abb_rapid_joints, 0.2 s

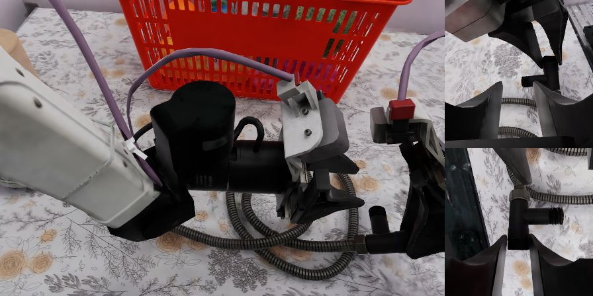R joints 12 78 52 -67 -36 -63, 167 -194 99, -15 56 -81, 94 -18 -30, 26. L joints -53 108 40 69 34 7, 211 -122 131, 6 -100 0, -99 -6 -14, 39. Camera -7 18 455, 62 4 -78, 9 -100 2
T_ROB_R: MoveAbsJ [11.8,77.7,52.4,-67.1,-36.3,-63.4], vmax, fine, tool0;
T_ROB_R: g_MoveTo 25.6;
T_ROB_L: MoveAbsJ [-53.0,107.6,39.6,68.5,34.3,7.2], vmax, fine, tool0;
T_ROB_L: g_MoveTo 38.7;

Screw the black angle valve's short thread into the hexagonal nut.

T_ROB_R: MoveAbsJ [2.6,67.3,37.8,-53.9,-46.6,-66.1], vmax, fine, tool0;
T_ROB_R: g_MoveTo 0.0;
T_ROB_L: MoveAbsJ [-51.2,100.1,37.5,58.1,38.2,4.0], vmax, fine, tool0;
T_ROB_L: g_MoveTo 38.0;
